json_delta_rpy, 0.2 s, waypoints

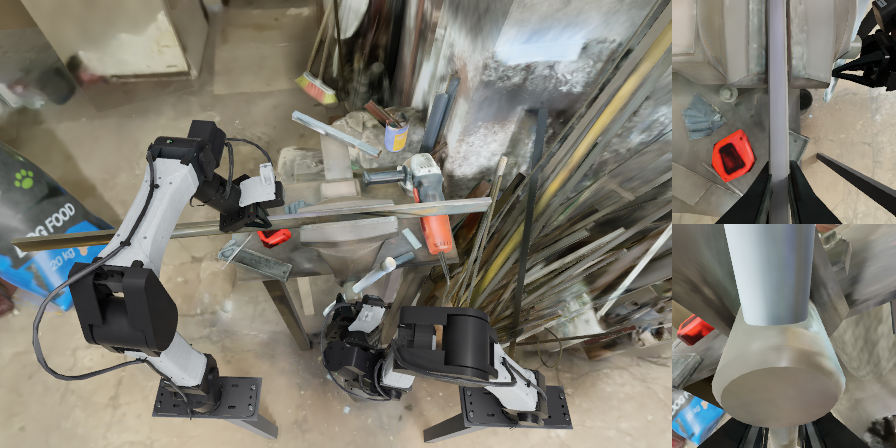R 211 35 10, 95 21 -22, 9 -88 -47, 22. L 302 198 200, 6 -54 -84, -99 -13 2, 10. Camera -120 39 892, 52 2 -86, 3 -100 -1

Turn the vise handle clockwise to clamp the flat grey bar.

{"right": {"position": {"x": -1.8, "y": 18.4, "z": 17.9}, "rotation": {"roll": 19.4, "pitch": 3.8, "yaw": -1.4}, "grip": 0.00}, "left": {"position": {"x": 0.0, "y": 0.2, "z": -0.1}, "rotation": {"roll": 0.1, "pitch": 0.0, "yaw": 0.0}, "grip": 0.00}}
